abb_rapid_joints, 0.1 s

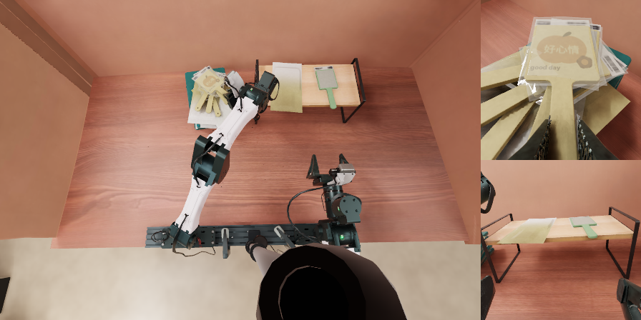R joints 4 2 1 1 3 4, 242 -243 208, 100 0 1, 1 -100 -7, 91. L joints -32 143 133 -61 -58 -65, 531 89 165, 60 62 -50, 71 -70 -2, 23. Camera 16 35 900, 31 1 -95, -2 -100 -2
T_ROB_R: MoveAbsJ [4.1,1.5,1.4,0.6,3.1,3.7], vmax, fine, tool0;
T_ROB_R: g_MoveTo 91.2;
T_ROB_L: MoveAbsJ [-32.2,142.6,133.1,-60.7,-58.1,-65.2], vmax, fine, tool0;
T_ROB_L: g_MoveTo 22.9;

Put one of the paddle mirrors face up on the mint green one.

T_ROB_L: MoveAbsJ [-32.2,142.7,134.6,-62.0,-58.0,-65.2], vmax, fine, tool0;
T_ROB_L: g_MoveTo 0.0;
